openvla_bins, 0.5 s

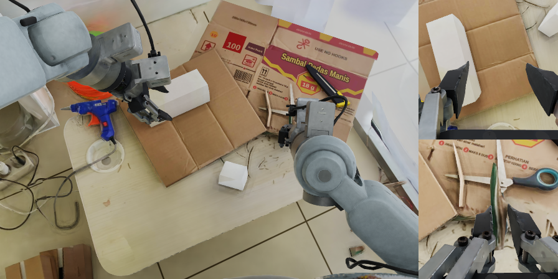R 184 -29 1000, 2 -24 97, 100 6 0, 16. L -83 -68 895, 44 23 87, 17 93 -34, 58. Camera 982, 0 -34 -94

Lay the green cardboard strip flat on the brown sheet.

80 103 137 128 125 122 0 128 128 128 128 128 128 164
